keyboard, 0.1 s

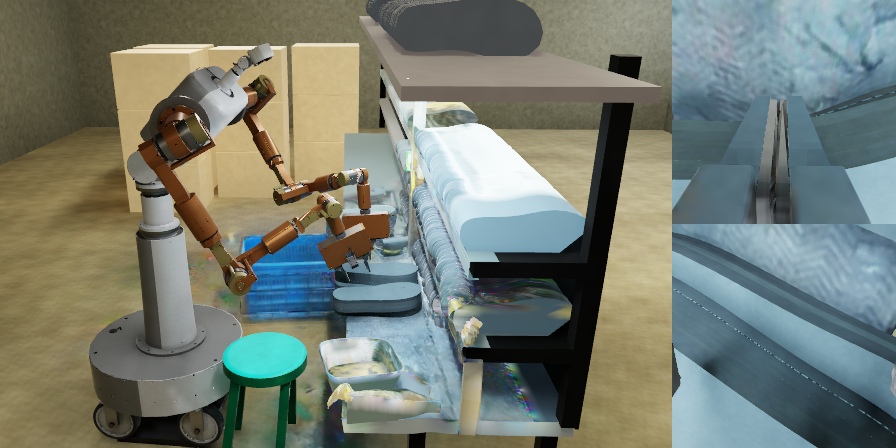R 70 803 1739, 37 91 17, -90 39 -17, 65. L 112 804 1882, 9 99 -11, 99 -10 -10, 0. Camera 892, 0 34 94, 100 0 0

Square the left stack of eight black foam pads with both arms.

R> d3 f11 w1 L> d1 f13 w1
